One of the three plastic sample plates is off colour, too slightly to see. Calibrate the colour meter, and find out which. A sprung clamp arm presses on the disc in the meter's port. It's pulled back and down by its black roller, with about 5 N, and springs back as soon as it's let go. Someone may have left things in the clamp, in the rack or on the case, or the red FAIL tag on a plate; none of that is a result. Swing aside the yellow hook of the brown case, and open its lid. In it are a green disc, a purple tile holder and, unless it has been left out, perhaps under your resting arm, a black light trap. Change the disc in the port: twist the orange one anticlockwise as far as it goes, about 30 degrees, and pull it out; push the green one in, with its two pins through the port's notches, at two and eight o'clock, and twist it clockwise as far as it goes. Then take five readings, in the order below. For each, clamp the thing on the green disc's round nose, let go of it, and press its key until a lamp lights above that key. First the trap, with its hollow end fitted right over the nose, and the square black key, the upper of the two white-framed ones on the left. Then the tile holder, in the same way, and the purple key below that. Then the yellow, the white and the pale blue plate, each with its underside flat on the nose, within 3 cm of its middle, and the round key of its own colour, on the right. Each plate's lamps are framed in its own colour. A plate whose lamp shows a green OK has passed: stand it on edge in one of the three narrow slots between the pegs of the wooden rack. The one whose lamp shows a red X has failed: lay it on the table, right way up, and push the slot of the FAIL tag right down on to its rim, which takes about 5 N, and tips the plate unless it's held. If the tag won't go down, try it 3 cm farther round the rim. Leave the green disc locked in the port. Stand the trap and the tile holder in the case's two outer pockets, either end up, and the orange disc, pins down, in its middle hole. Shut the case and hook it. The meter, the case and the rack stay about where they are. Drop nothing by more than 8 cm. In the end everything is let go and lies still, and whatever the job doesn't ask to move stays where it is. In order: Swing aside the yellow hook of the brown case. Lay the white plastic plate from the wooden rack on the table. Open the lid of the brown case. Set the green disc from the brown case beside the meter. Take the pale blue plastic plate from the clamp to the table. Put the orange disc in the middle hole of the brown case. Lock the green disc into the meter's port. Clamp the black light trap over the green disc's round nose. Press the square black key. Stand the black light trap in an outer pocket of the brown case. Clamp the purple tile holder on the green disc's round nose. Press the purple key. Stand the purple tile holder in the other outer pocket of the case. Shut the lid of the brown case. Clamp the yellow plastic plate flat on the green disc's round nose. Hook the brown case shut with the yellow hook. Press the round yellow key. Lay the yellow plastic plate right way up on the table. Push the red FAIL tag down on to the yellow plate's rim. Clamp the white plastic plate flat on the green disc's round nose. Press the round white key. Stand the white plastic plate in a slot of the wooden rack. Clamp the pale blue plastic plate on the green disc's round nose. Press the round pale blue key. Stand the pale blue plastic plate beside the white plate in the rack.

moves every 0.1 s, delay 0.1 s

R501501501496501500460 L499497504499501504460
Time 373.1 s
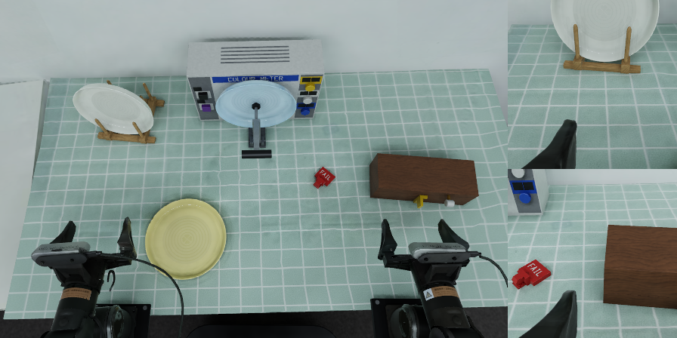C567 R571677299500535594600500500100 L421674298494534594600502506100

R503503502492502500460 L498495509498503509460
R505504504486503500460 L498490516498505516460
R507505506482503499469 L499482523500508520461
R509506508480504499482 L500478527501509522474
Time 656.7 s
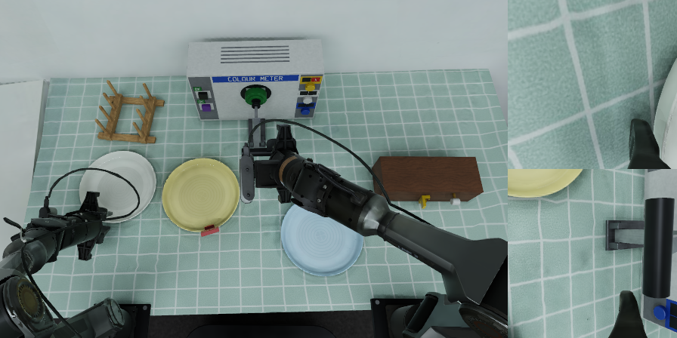C567 R503671332473576559499438579039 L409710308506592539515461591027

L501501498
L501501497
L501501498
L501501498
L501501498
L501501498
L501501498
L501501498
L501501498
L501501498
L501501498
L501501498
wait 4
R498506505 L500502501501500500482
R496512510 L501504502501500500482
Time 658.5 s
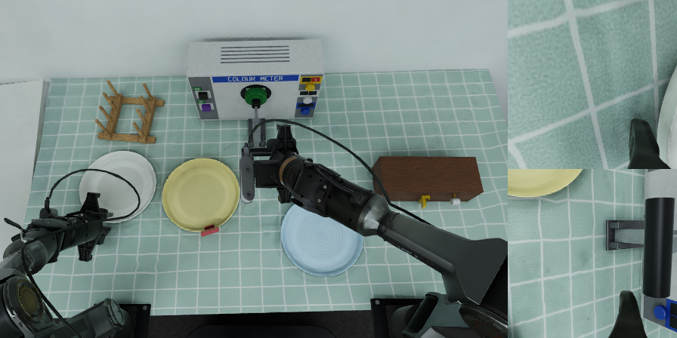C567 R503672332474576559499438579039 L409710307507592538515461591018

R493516513 L500504502501500500492
R492517516 L499502502
R494510512 L499501501500500500490
R497503507 L499500500500500500490
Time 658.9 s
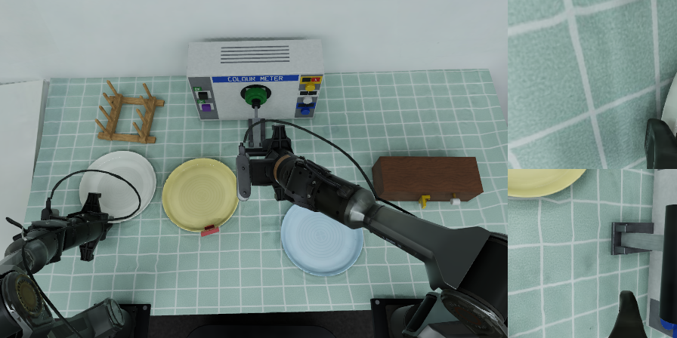C567 R501678335475577558497439579039 L409711308507592539515460591002

R498499504
R499498503
R499498503
R499498503500500502461
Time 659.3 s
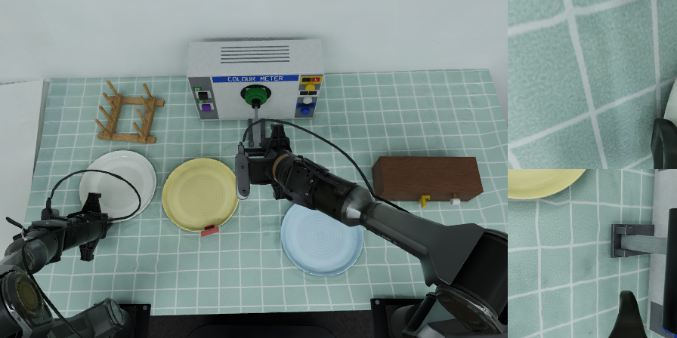C567 R501678336475577559497439579039 L409711308507592539515460591002

R499498503500500502461
R499498502500500502476
R499501500500500501483
R499501500500500501483
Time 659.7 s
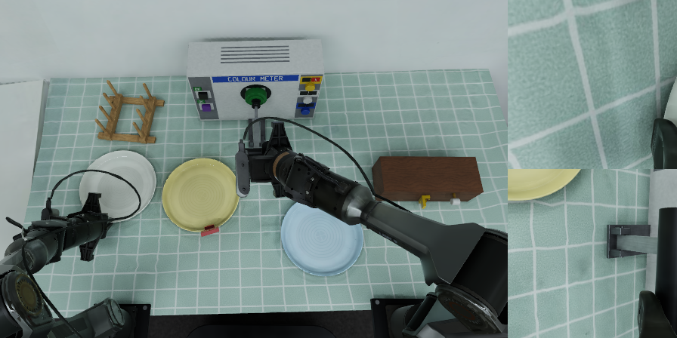C567 R501677337474576559498438579018 L409711308507592539515460591002

R499501500500500501483
L500488501
L500475502501501501498
R499508492498500501490 L496469504503505506498
R500514485 L492469506505509512498
R500524477496500501490 L490475509506512516498
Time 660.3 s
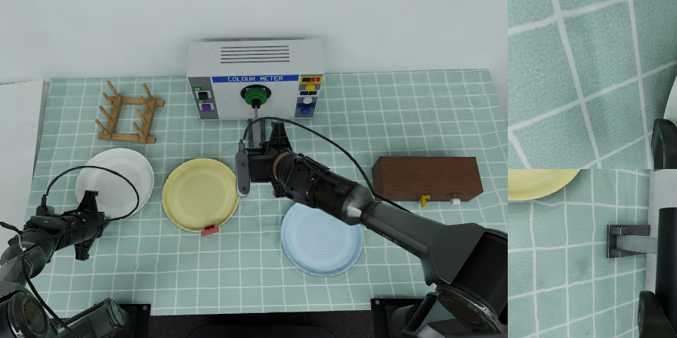C567 R501678336474576560498438578018 L408704307504592539521461590002

R500532470493500501490 L490479511507513518498
R500539467492500500490 L490481512508514519498
R500544467491500500490 L488481514510514520498
R500547469491500500490 L489481513510515520498
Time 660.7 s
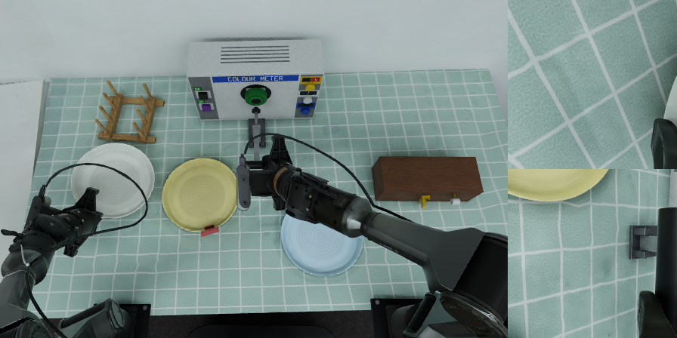C567 R501684329474577558499440580018 L405700310494589545542462582002

R500550472490500500490 L491482511509515520498
R500540479492500500490 L494482511509516520498
R500529486493500500490 L494482511509516520498
R500520491495500500490 L495481513509516520498
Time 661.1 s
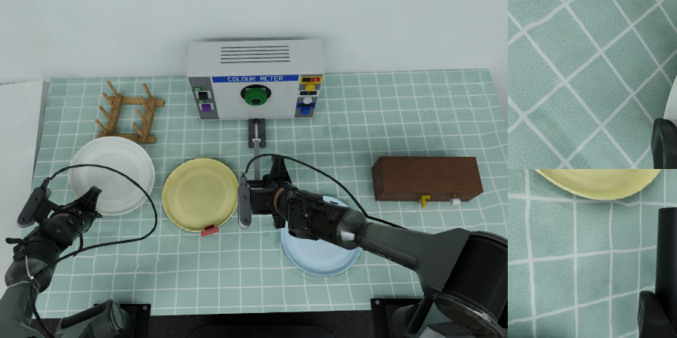C567 R501693323474580554499444583018 L403696312485584553563467570002

R500516494496500500490 L496481514509515519498
R500515494496500500490 L498480517509516519498
R500514494496500500490 L500479519510516519498
R500513495497500500490 L502478522510517519498
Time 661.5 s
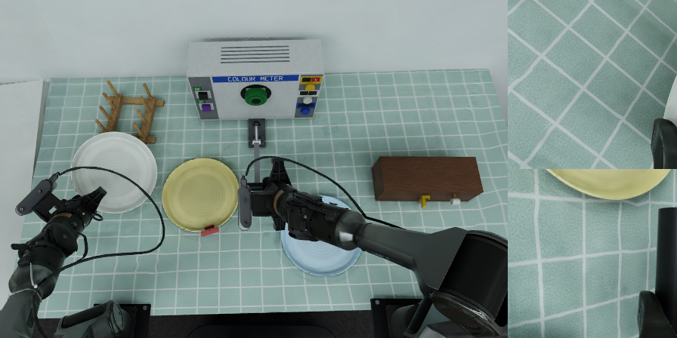C567 R501693323474580553499445583018 L403693316480577561580476556002

R500513495497500500490 L504477525511516518498
R500513495496500500490 L506476528511517518498
R500513495496500500490 L509477531512517517498
R499513495496500500490 L512476534512517516498
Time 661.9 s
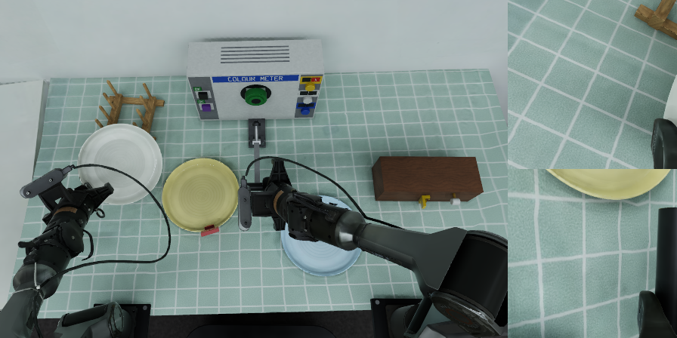C567 R501693323474580553499445583018 L404688322479568571592489538002

R499513495497500500490 L515474537513517515498
R499512495497500500490 L518472538515517514498
R500512495497500500490 L520471539515517514498
R500513495496500500490 L524470538515518514498
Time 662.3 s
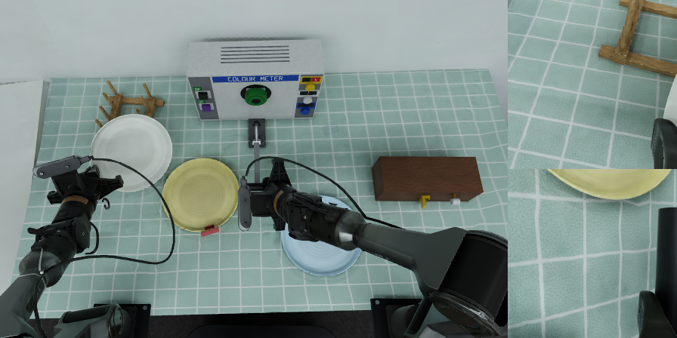C567 R501694323474580553499445583018 L409684332484557580598501519002

R500513495496500500490 L526469537515519513498
R500512495497500500490 L528469534516519512498
R499512495497500500490 L531468533516519512498
R499512495496500500490 L534468531516519511498
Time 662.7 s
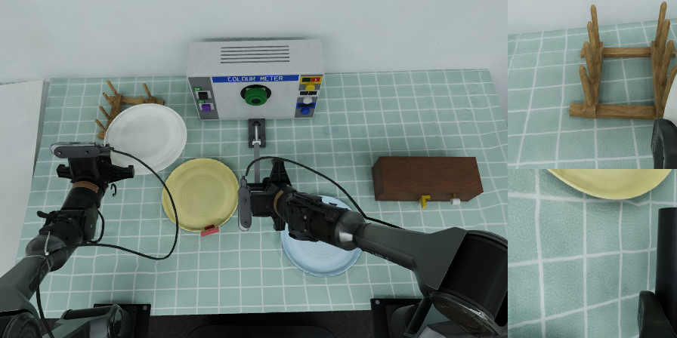C567 R501694323474580553499445583018 L417678342495546589599514498002

R500512495497500500490 L535467530516518511498
R500512495497500500490 L537467529516518510498
R500512495497500500490 L539467528516518510498
R500512496496500500490 L529472521512514506498
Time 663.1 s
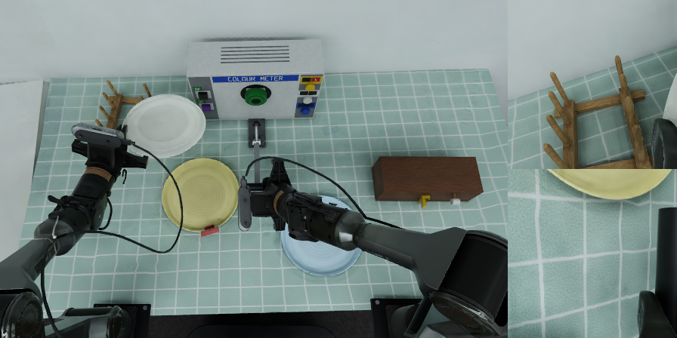C567 R501694323474580553499444583018 L428672351509535593594528481002

R500512496496500500490 L530473520512513506498
R500512495497500500490 L533473522512514506498
R499512495497500500490 L531474520512512505498
R500512495497500500490 L534472520513513504498
